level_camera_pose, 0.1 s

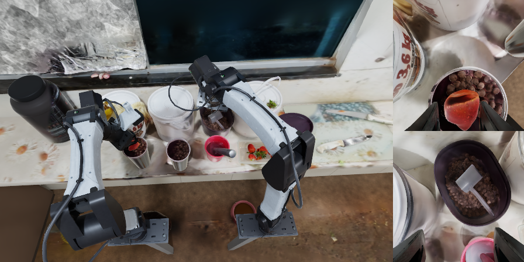R 52 596 504, 3 86 52, 98 7 -17, 58. L -237 643 387, 27 90 35, 75 4 -66, 36. Camera 836, -1 84 54, 100 1 0
R513649376503586552598507483058 L441661347527590535575504434036

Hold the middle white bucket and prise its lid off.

R499650386493585552600508499058 L449659357534582545579500439010
